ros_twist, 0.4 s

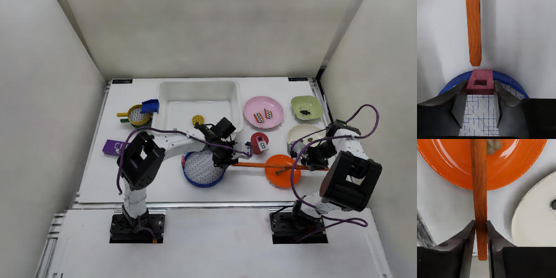R 205 -385 68, 3 28 -96, 100 -9 0, 14. L 230 -41 63, -5 -53 -85, -100 9 0, 32. Camera -201 36 959, 52 0 -85, -1 -100 0

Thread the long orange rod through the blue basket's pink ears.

right_twist: {linear: {x: 0.001, y: 0.000, z: 0.001}, angular: {x: 0.00, y: 0.00, z: 0.00}}
right_gripper: {position: 0.000}
left_twist: {linear: {x: 0.000, y: 0.000, z: 0.000}, angular: {x: 0.00, y: 0.00, z: 0.00}}
left_gripper: {position: 0.025}
